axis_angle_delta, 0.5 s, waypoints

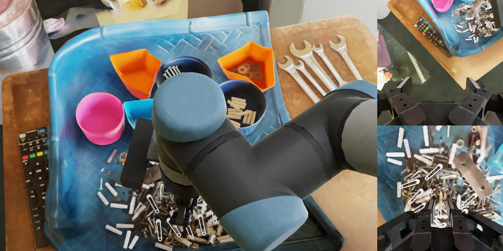R 322 12 41, 0 0 -100, 92 -38 0, 21. L 335 277 305, 0 0 -100, -66 -75 0, 85. Camera 84 58 742, 46 -9 -88, -19 -98 0

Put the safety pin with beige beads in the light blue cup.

right position: 0.0 -0.1 -0.1; rotation: -0.03 0.06 -1.00 0.6; gripper: 0.0
left position: 0.0 0.0 0.0
